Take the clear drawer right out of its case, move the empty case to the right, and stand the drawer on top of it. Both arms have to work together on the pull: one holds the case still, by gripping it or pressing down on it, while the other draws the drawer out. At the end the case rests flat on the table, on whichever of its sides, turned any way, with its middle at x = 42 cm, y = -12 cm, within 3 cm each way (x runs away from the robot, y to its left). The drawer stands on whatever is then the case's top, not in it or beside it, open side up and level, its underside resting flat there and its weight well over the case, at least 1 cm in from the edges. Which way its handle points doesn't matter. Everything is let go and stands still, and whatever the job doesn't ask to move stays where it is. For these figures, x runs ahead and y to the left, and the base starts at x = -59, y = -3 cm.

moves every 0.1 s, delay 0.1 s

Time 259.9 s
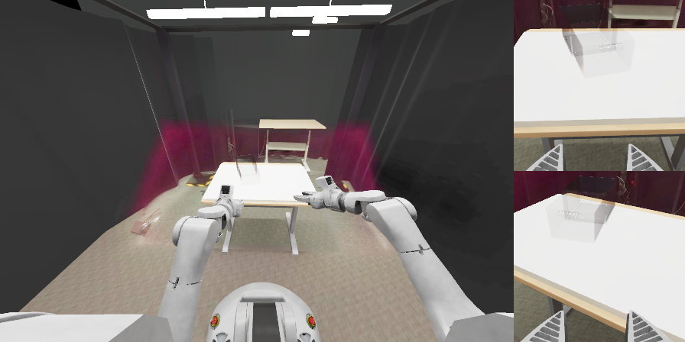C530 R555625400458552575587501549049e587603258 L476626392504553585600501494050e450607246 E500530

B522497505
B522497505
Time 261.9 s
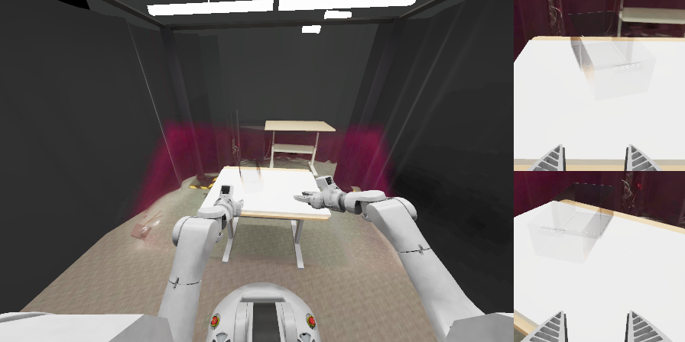C530 R553625401459552575588501547049e582603259 L474626394506553585600501493050e445607249 E500530

B523497504
B522497504
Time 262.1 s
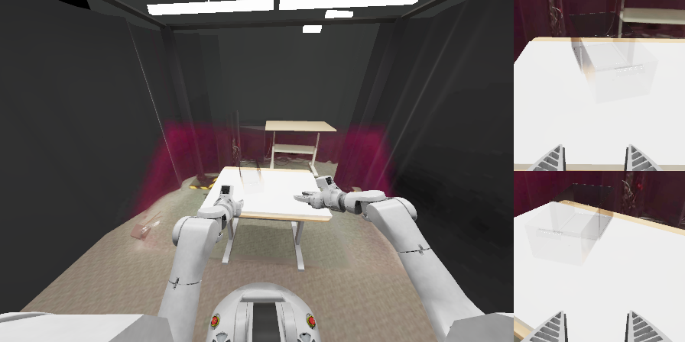C530 R554622398459552575588501547049e584600256 L476622392506553585600501493050e447603247 E500530

B522497504
B522497504
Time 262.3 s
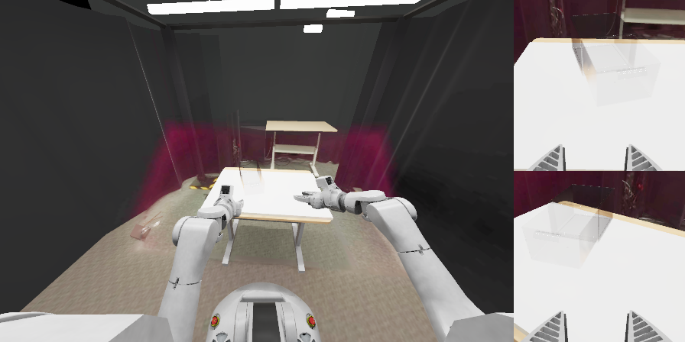C530 R556626402459552575588501548049e586604260 L477627395505553585600501493050e449608250 E500530

B522497505
B522497505
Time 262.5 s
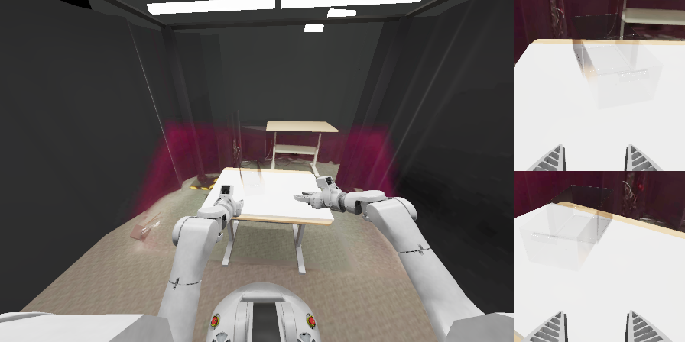C530 R553622400460552576588501547049e582600258 L475623394507553585600501492050e445604249 E500530

B522497505
B522497504
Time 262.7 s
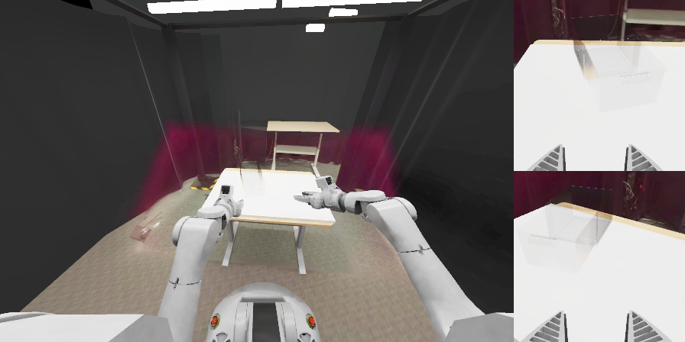C530 R553625404459552575588501548049e583603262 L474625397505553585600501493050e446606252 E500530

B523497504
B523497504
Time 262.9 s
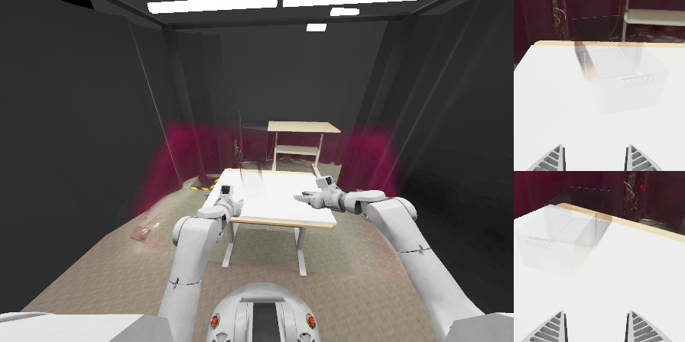C530 R549626400459552575588501548049e579603258 L470626393505553585600501493050e442607248 E500530

B523497505
B523498505
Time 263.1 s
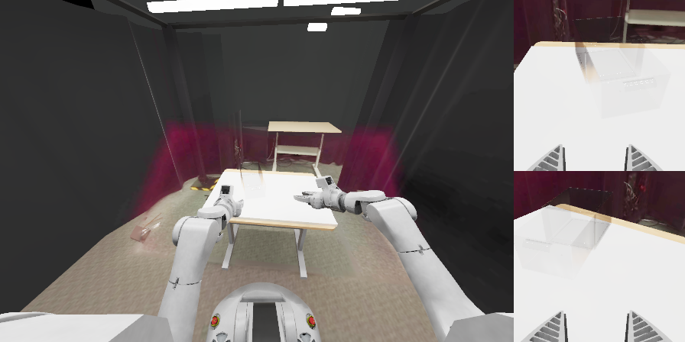C530 R556621402458552575588501548049e587599260 L477622395505553585600501494050e450603249 E500530

B522498505
B522498504
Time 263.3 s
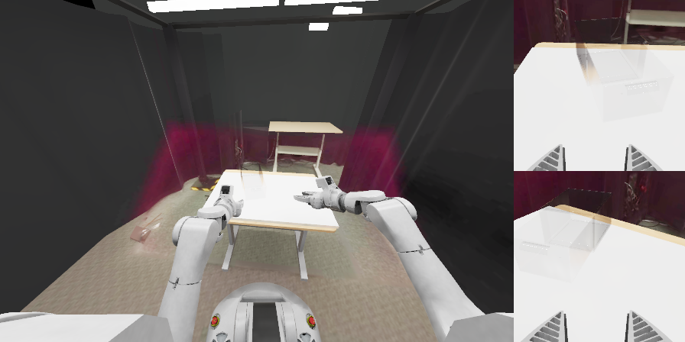C530 R553625400459552575588501548049e583603258 L474626393505553585600501493050e446607248 E500530

B522498504
B522498504
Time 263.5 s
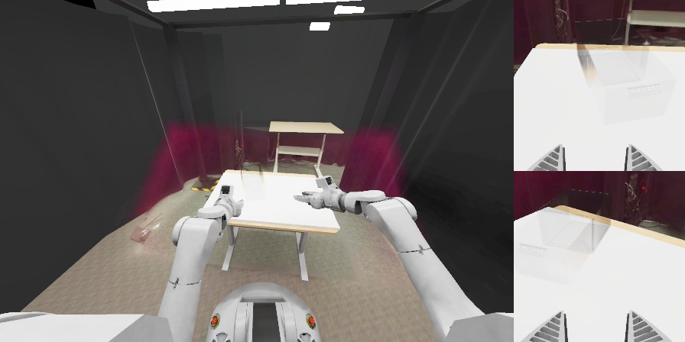C530 R553624397461552576589501545049e579602254 L474625392508553585600501490050e442606248 E500530

B523498504
B523498505
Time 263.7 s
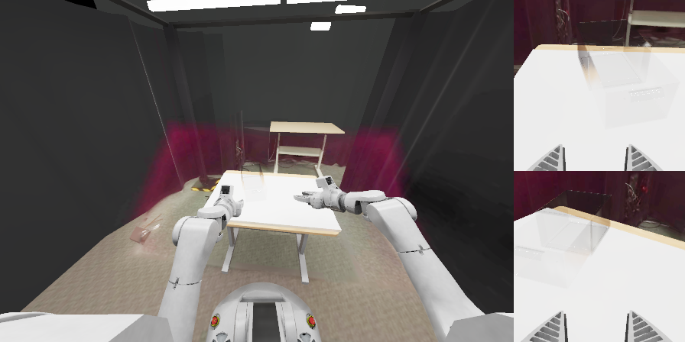C529 R558625404459552575588501548049e589602263 L480625397505553585600501494050e452606252 E500530

B523498505
B523499505
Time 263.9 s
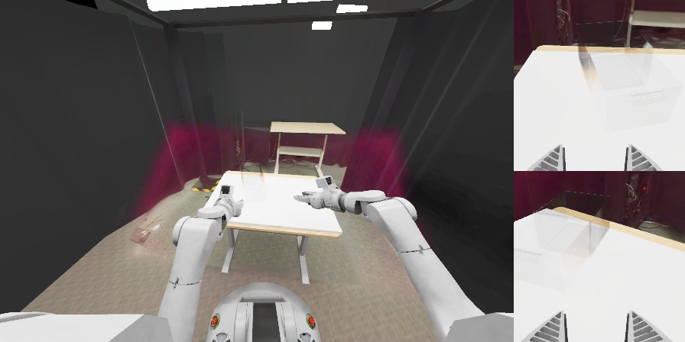C531 R554624400458552575588501548049e585602258 L476625393505553585600501494050e448606247 E500530

B522499504
B522499504
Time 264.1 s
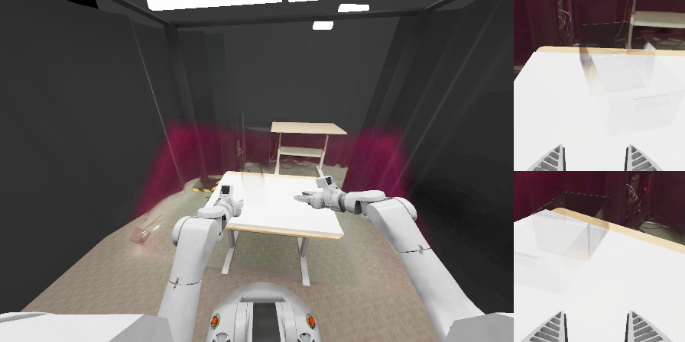C530 R553624403459552575588501548049e583601261 L474624396505553585600501493050e446605250 E500530

B522499504
B522499504
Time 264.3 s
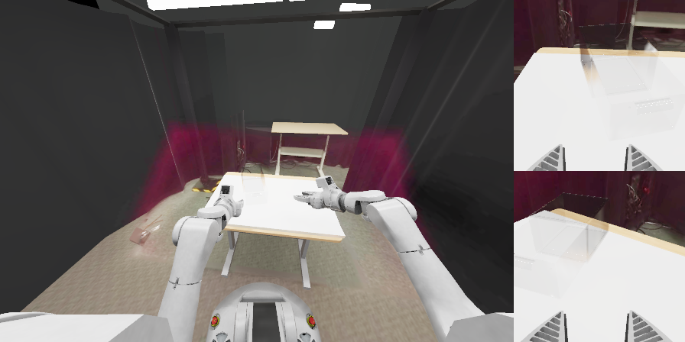C530 R554623401458552575588501548049e585601259 L476624394505553585600501494050e448605248 E500530

B523499504
B523499504
